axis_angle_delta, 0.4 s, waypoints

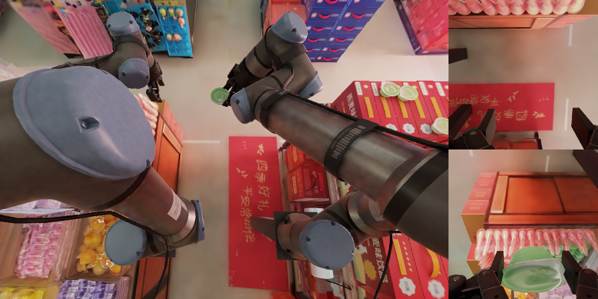R 470 6 430, -1 50 -87, -100 -1 0, 59. L 546 281 343, 0 0 -100, 100 0 0, 77. Camera 74 -6 1017, 32 2 -95, 2 -100 -2

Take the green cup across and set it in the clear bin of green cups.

right position: 0.0 0.0 0.0; gripper: 4.6
left position: -4.0 -16.6 8.4; rotation: -0.15 0.55 0.82 0.1; gripper: 7.7
